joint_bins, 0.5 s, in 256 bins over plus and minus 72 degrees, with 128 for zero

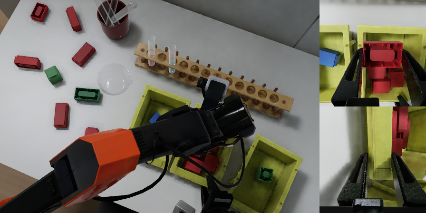R joints 46 124 -20 -73 -13 -62, 285 -44 43, 66 46 -59, 66 3 75, 27. L joints -45 137 -121 49 21 -43, 411 20 126, 47 0 -88, 7 -100 4, 46. Camera 178 29 937, 25 12 -96, 42 -91 0

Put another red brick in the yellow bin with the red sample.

128 128 128 128 128 128 37 127 136 110 137 128 128 92
